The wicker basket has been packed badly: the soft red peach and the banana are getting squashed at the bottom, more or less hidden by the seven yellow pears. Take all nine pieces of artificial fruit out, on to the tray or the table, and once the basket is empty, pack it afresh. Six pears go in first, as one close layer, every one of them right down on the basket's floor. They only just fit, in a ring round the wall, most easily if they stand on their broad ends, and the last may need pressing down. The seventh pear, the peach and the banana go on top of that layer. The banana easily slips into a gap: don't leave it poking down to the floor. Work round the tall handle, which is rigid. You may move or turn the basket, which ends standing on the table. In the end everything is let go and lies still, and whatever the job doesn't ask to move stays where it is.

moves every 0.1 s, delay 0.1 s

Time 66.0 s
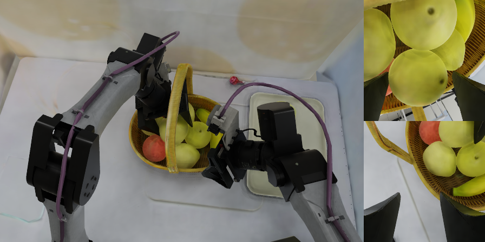C566 R515682305425560526548524584055 L498701333545589494589456511075

L499505498498500501481
L499503498499500501483
L500503498499500501483
L499503498499500501483
L499502498
L499502498
L499502499
L500502498
L500502498
L499502498
L499502499
L499502499
L500502498
L500502499
L499502499
L500502498
L500502498
L499502498
L499502498
L499502499
L499502498
L500502498
L499502499
L499502499
L500502499
L499502499
L499502499
L499502499
L500502499
L494494499501500501490
L489485499504500501490
L479474499508500502490
L471464498512500502490
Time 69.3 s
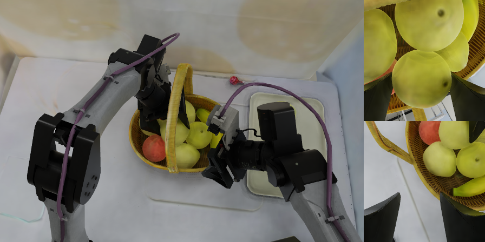C566 R515682305424560526548524584055 L497700332544589495589456511073

L460460500517500502490
L454463502520500502490
L454469502520501503490
L454478503520502503490
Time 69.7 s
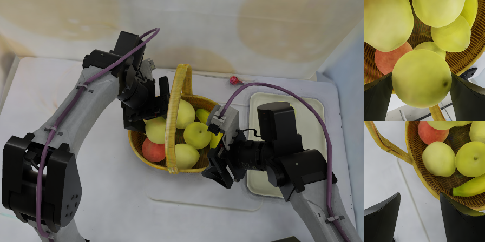C566 R515682305424560526548524584055 L484691331544589509589455506073

L452484502521503503490
L449487501521503504490
L462487501516503504490
L465493500517504503490
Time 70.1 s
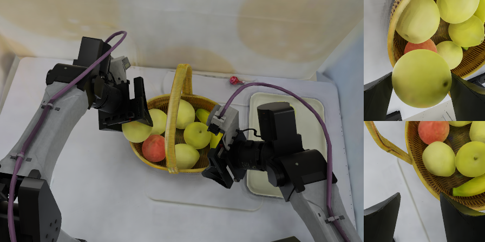C566 R515682305424560526548524584055 L471690331543588522590456499073

L462500498519504503490
L457503494519503503490
L460506492521504502490
L466511491523505502490
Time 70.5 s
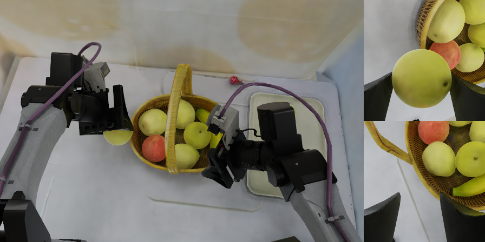C566 R515682305424560526548524584055 L460694330541584536591459493073

L473511489520505502490
L480514489517506502490
L484515492516506502490
L487515492514505502490
